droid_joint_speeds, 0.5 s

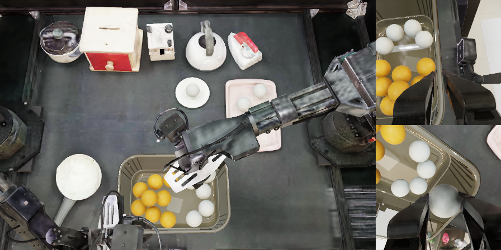R joints 18 20 -11 1 90 72, -137 -66 146, 3 -14 -99, 59 -80 13, 32. L joints -47 11 21 56 43 -83, -258 64 127, 6 -71 -71, -100 1 -9, 7. Camera -294 -12 867, 35 -2 -93, -3 -100 1

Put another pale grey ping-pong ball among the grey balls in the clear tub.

[0.06, 0.43, -0.12, 0.03, -0.27, 0.09, 0.84, 0.00, 0.00, 0.00, 0.00, 0.00, 0.00, 1.00]
